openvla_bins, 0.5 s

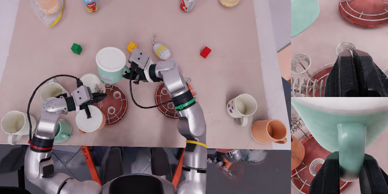R -67 -81 691, -83 0 55, 31 -83 46, 15. L -149 -4 703, 83 -23 51, 37 91 -20, 3. Camera 853, 2 -26 -97

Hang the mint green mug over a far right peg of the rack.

128 131 139 125 128 130 0 128 128 128 128 128 128 9
